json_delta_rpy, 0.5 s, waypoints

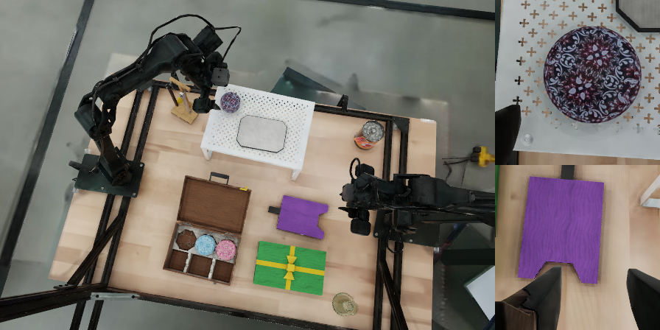R -1 -244 218, 0 46 -89, 100 0 0, 34. L 261 156 224, -1 -44 -90, -100 3 0, 79. Camera -198 -5 1147, 27 4 -96, 16 -99 0

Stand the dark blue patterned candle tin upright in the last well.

{"right": {"position": {"x": 0.0, "y": 0.5, "z": 0.5}, "rotation": {"roll": 0.0, "pitch": -0.1, "yaw": 0.0}}, "left": {"position": {"x": 4.6, "y": -1.0, "z": 0.0}, "rotation": {"roll": -0.3, "pitch": -0.1, "yaw": -0.2}}}
